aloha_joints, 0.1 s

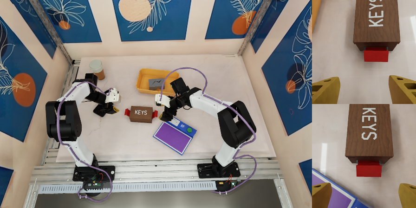R joints 31 97 63 -29 -32 -46, 291 -36 97, 5 66 -75, 99 -11 -3, 73. L joints 1 103 72 -56 42 95, 332 202 98, 4 -66 -75, -99 5 -9, 54. Camera -172 -12 961, 51 0 -86, -2 -100 -2
[0.017, 1.794, 1.256, -0.980, 0.729, 1.654, 0.59, 0.541, 1.700, 1.104, -0.508, -0.566, -0.798, 0.78]

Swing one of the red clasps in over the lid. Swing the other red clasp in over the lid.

[0.022, 1.869, 1.306, -1.110, 0.775, 1.738, 0.47, 0.506, 1.691, 1.040, -0.416, -0.619, -0.810, 0.67]
